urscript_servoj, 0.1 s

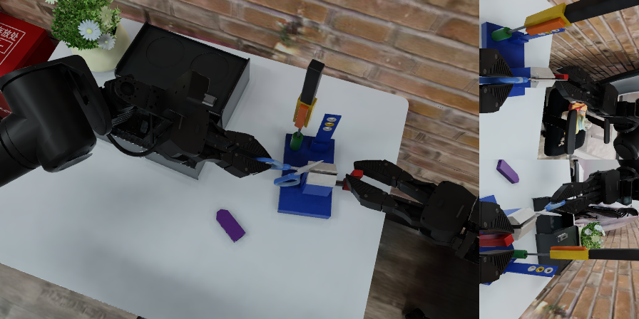R joints -23 -58 39 -104 -45 7 43, 464 -83 129, 23 91 -35, 97 -24 0, 23. L joints -25 58 -28 -122 39 39 -44, 417 76 148, 20 -80 -56, -97 -24 0, 9. Camera 174 15 771, 35 14 -93, 38 -93 0
servoj([-0.3973, -1.0204, 0.6818, -1.8200, -0.7873, 0.1175, 0.7583]) # right
rq_move(201) # right
servoj([-0.4296, 1.0161, -0.4884, -2.1303, 0.6814, 0.6777, -0.7650]) # left
rq_move(234) # left

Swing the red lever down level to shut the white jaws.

rq_move(204) # right
rq_move(255) # left
